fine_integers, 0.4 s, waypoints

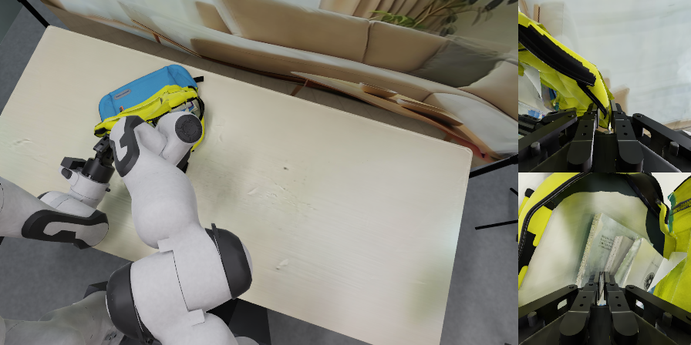R 600 241 44, 17 55 -82, 27 77 58, 5. L 527 290 183, 96 -19 19, -21 -8 98, 14. Camera 324 -178 1003, 23 7 -97, 28 -96 0
60024,24084,4355,4811,28753,9156,505,52671,29000,18333,12152,8816,12361,1356

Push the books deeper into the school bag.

58165,19907,5203,4753,28669,9221,22,52744,28872,18511,12119,8776,12321,3
